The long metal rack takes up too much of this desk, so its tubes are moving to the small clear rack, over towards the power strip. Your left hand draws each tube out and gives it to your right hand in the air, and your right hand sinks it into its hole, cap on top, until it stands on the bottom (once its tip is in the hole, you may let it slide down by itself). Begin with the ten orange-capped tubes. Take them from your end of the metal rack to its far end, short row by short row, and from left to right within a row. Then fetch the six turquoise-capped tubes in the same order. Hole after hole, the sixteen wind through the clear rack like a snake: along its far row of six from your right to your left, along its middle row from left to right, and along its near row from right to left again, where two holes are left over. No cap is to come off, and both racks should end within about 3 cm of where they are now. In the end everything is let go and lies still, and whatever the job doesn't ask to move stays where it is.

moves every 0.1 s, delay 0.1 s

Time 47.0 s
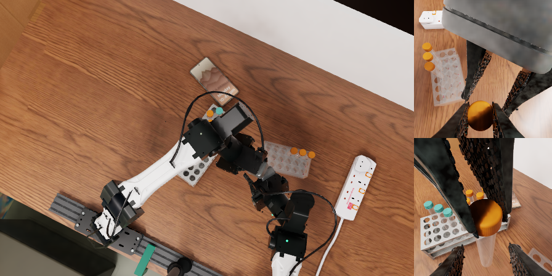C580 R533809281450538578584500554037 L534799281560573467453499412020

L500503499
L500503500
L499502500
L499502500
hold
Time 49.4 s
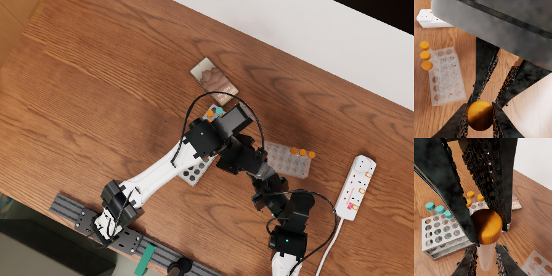C580 R533809281449537577583501555015 L534800281559573466453498412020

L500499500500500500513
L500499500500500500507
hold
hold
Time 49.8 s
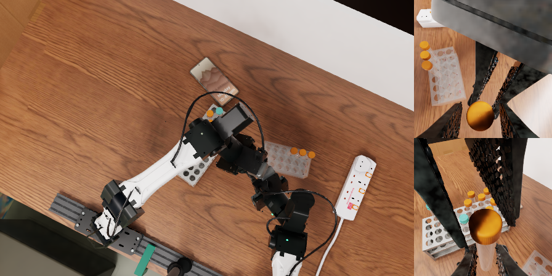C580 R533809281448538577583501556015 L534801281559573466453497412032

hold
R502496500 L497497502
R505493500502500499500 L494494504
R514492503502503499500 L488491509501497499500
R523490507503505499500 L483486515502494497500
R535491518503511498500 L478486520502484497500
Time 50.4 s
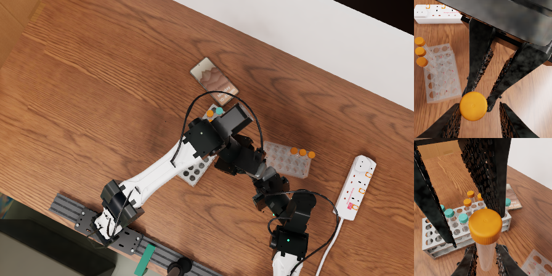C580 R535808281449537578584501555015 L532801281558574465454495411032

R542495528503515498500 L475486520503477497500
R549503536502520499500 L473487521501466499500
R555512539500524500500 L470492525500457501500
R552529532497524502500 L465498531498448502500
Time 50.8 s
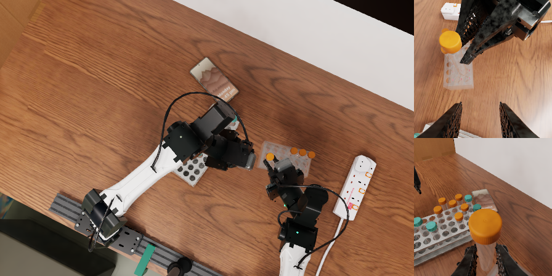C580 R547808290460534585590496544015 L526798287568571482473501404032

R547541525494523503500 L461502536496442502500
R535542514494518503500 L458512540496438502500
R525542506494514503500 L457520543496435502500
R517535500495509502500 L457535543497436502500
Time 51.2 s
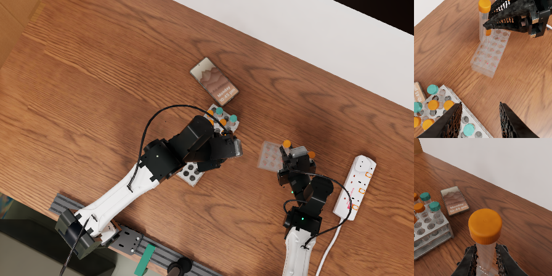C580 R559818299475534591596496528015 L516799295568571517524500403032

R512530497496507502500 L458543542499437501500
R510518498498505501500 L461550536500444500500
R509510500499505501500 L463550532501449500500
R508507500498504501500 L468544526502459500500
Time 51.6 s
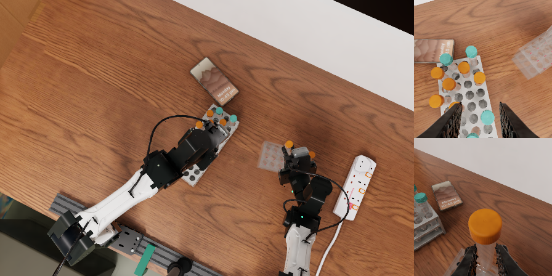C580 R561824299478535591597496524015 L506814304549573547571498430032

R507507499498504502500 L474541521503467500500
R506507499498504502500 L481534515503478501500
R506506499498504502500 L485527509502485502500
R506506499498504501500 L490513507502491501500
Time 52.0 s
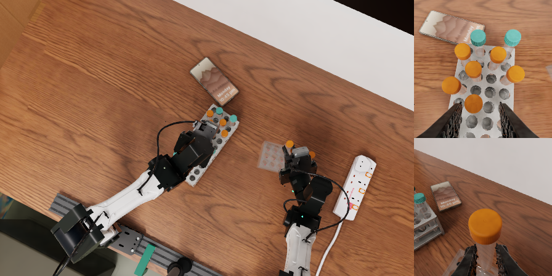C580 R561824299479534591597496524015 L501827308534573559587498452032

R506506498498504501500 L492507506503493501500
R505506498498503501500 L493504505503495502500
R504505498498503501500 L493504505502495502500
R502505499 L494504504502496502500
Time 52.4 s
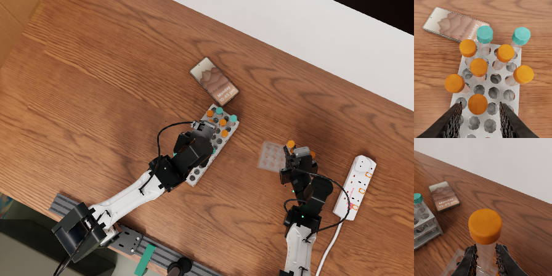C580 R562824299480535592597497522015 L500828309533572561589498454032

R500504499 L494504504502496502500
R500502499 L495504503502497502500
L497503502
L498501501
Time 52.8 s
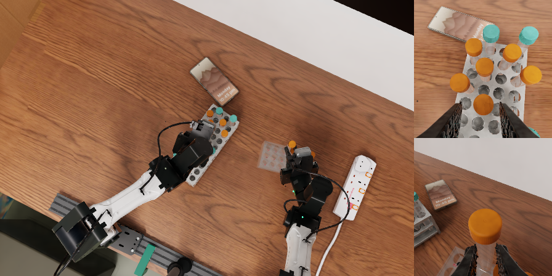C580 R563825299482536592598498520015 L499829309530572562590500457032

hold
hold
hold
hold
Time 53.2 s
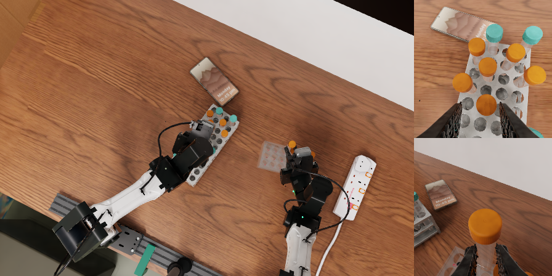C580 R563825299482536592598498520015 L498829310529572563591501458032

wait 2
R499501500 L502499501
R499503501 L503499502501501499500
R499508501499499500500 L504503503
R499513502498498500500 L505507504500502501500
R499515502 L502516502497501503500
R499515503499498500500 L501519501496501504500
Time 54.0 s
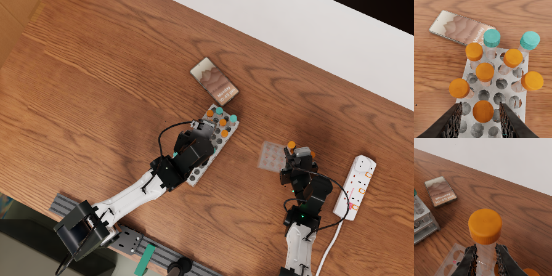C580 R563828299482538591598499520015 L500830310530571564591500458032

R499511502 L502516501497501503500
R499509501499497499500 L502513500498501502500
R498505501 L501508500
R498501501 L500505500
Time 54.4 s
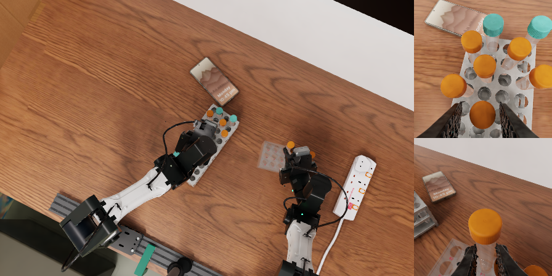C580 R563832299481540590598501520015 L500835311528573562591502458032

R499499501502498499500 L500503500
R499498501 L501502500
R499499501 L501502500
L501502500
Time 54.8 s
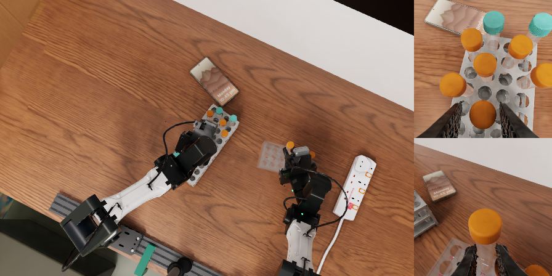C580 R563833300481540590598500521015 L500835311527574562591502458032

hold
hold
hold
hold
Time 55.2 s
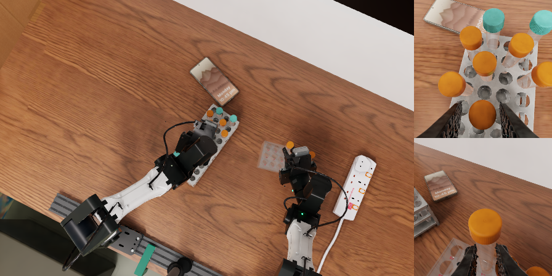C580 R563833300480539590598500522015 L500836311527574562591502458032

hold
hold
hold
R500500500499500500524 L500499500500500500495
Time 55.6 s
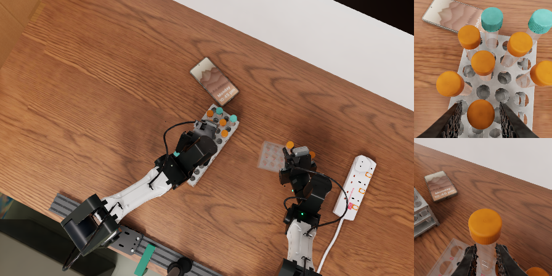C580 R563832300480539590597499522015 L500836310528574561590502457032

R500500500499500500524 L500499500500500500495
R500500500500500500513 L500499500500500500492
L500499500500500500492
L500499500500500500492
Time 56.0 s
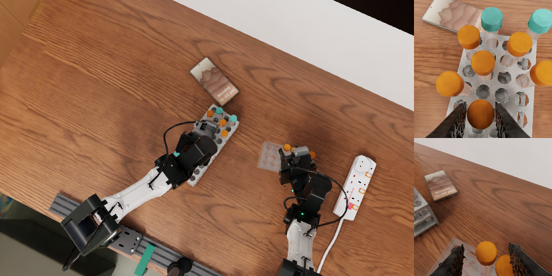C580 R563833300480539590597500522038 L500836310528574561590502457023

L500499500500500500492
L500499500500500500492
L500499500500500500495
L500499500500500500495
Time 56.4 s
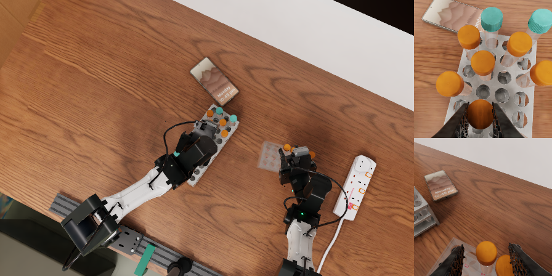C580 R563833300480539590597500522038 L500836310528574561590502457020

R501491503 L504488503501500499506
R502483505502500499500 L507477505502500497500
R501472504 L508464506503500496500
R500462502503499499500 L508453505504500495500
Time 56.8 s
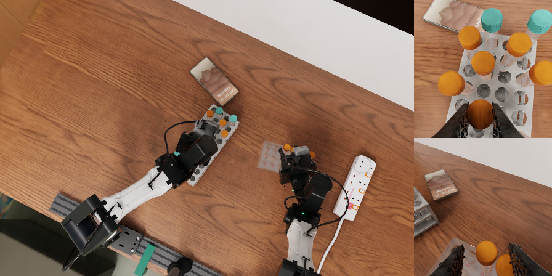C580 R563833300479540589597501522038 L500834310527575560590503457020

R497450497503498499500 L506442503504500495500
R494440496505497498500 L505432503505500493500
R491437493507495497500 L504428502505500493500
R488439491508494497500 L501431500504500494500
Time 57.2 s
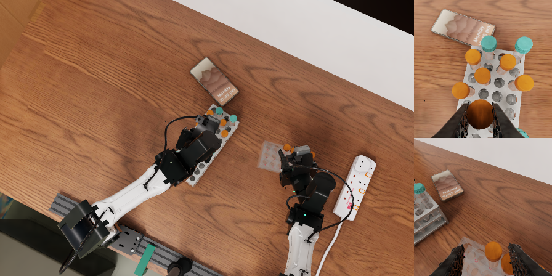C580 R561825297477544587597504524038 L501821311526576560590503457020

R484451487507492497500 L500438498503501495500
R482459484507491498500 L501442498503502496500
R479468481506490498500 L506451494503509496500
R477476478506489498500 L510459491503515496500
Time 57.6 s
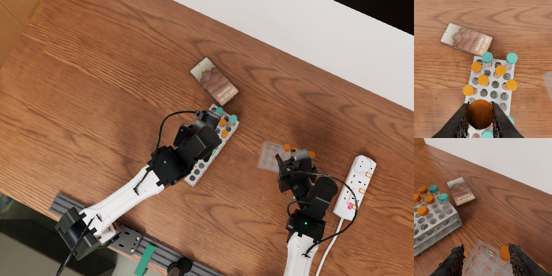C580 R557814292471542586595503530038 L501806310528576559589503455020

R475483475505489498500 L517471484503525497500
R473491472503488499500 L523477479502533497500
R473494472502488500500 L531478473503542496500
R473493473503488500500 L537476470504549494500
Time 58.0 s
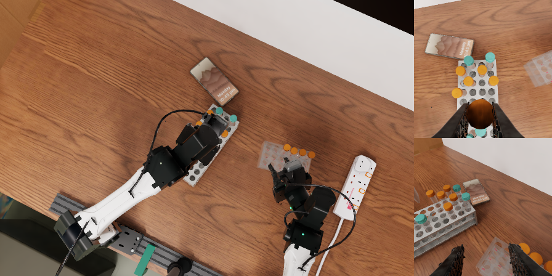C580 R550811285463540584592502540038 L506801305540577550576502435020

R474493475503489500500 L541475467504555493500
R475493476503489499500 L544476465504559493500
R477494479503490499500 L544485463503561495500
R479494481503491499500 L543493461503561496500
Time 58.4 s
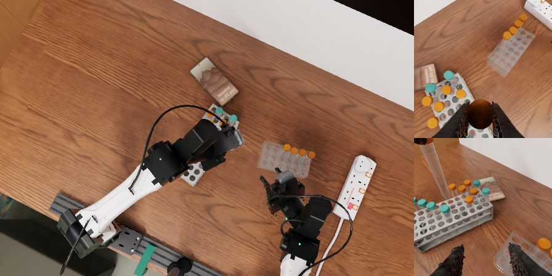C580 R544810278455539580588502548038 L518796297562575523534500406020

R479495489503493500500 L539495464503557495500
R478496495502493500500 L536494466503553493500
R478496504502495500500 L530495470502545492500
R480496510501497500500 L525497474502538492500
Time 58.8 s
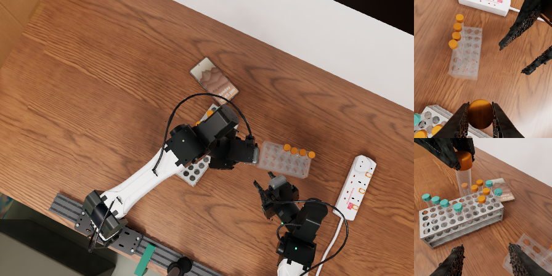C580 R539810276450538578585501553038 L529799288562577485481497402020

R483499513 L517499479501527493500
R487501515 L511501485500518494500
R492498513 L506499491499510495500
R496494510 L505496494499506496500
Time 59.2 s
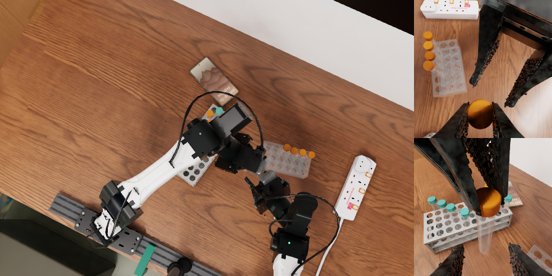C580 R534811279447538576582501557038 L533801283558576470457497410020

R498491508 L504494495499504496500
R499489506 L504494496499503497500
R499489506 L504495496499502497500
R499489505 L504495496498502497500
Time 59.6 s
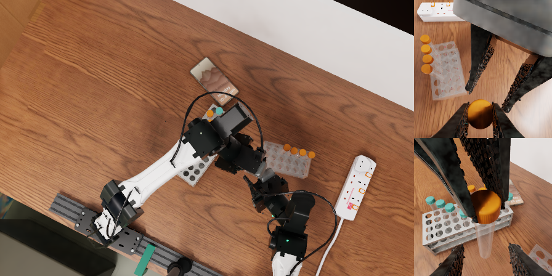C580 R533812280448539576583502556038 L533801282558575468454498411020

R499489505 L503496497499501498500
R499491504 L503497498
R499494502 L502498500
R499497501
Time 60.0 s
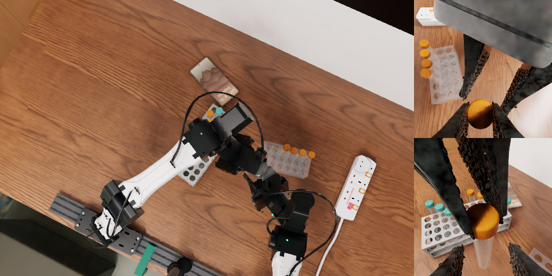C580 R533810281449538577583501555038 L534800281559574466453498412020

hold
hold
hold
R500499500501499500495
R500499500501499500495
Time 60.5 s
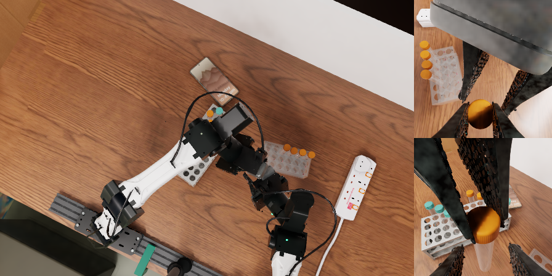C580 R533809281449538577584501555037 L534800281559573466453498412020

R500499499501499500492
R500500499500499500492
R499500499500499500492
R499499499500499500492
